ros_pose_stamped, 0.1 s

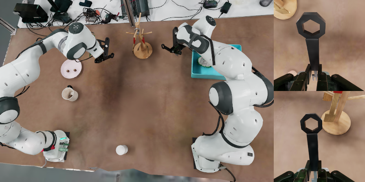R 635 -312 162, 2 52 -85, 100 2 3, 18. L 536 146 261, 5 -3 -100, -100 3 -5, 17. Camera 31 -244 1247, 27 15 -95, 4 -99 -14
right_pose: {position: {x: 0.6355, y: -0.3122, z: 0.1619}, orientation: {x: -0.672, y: -0.690, z: -0.199, w: 0.182}}
right_gripper: {position: 0.0177}
left_pose: {position: {x: 0.5361, y: 0.1462, z: 0.2606}, orientation: {x: -0.696, y: 0.718, z: -0.027, w: 0.006}}
left_gripper: {position: 0.0175}

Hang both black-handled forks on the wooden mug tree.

right_pose: {position: {x: 0.6777, y: -0.2974, z: 0.1836}, orientation: {x: -0.651, y: -0.670, z: -0.256, w: 0.248}}
right_gripper: {position: 0.0002}
left_pose: {position: {x: 0.5728, y: 0.1302, z: 0.2477}, orientation: {x: -0.720, y: 0.689, z: -0.071, w: -0.047}}
left_gripper: {position: 0.0000}
